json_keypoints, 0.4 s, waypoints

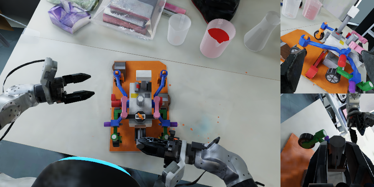R 164 -36 137, 6 99 -13, 49 9 87, 20. L 297 136 155, 41 -90 -15, -78 -43 46, 73. Camera 83 -44 682, 37 6 -93, 16 -99 0
{"right": {"points": [157.1, -154.6, 153.1, 154.1, -37.7, 119.7, 173.7, -34.1, 154.2]}, "left": {"points": [247.7, 243.4, 172.5, 261.2, 115.4, 176.4, 333.6, 155.7, 133.6]}}

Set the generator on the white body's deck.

{"right": {"points": [151.9, -155.2, 142.9, 153.7, -37.6, 115.8, 166.2, -35.4, 138.1]}, "left": {"points": [246.8, 242.6, 173.6, 260.9, 114.6, 177.2, 333.3, 155.6, 134.2]}}
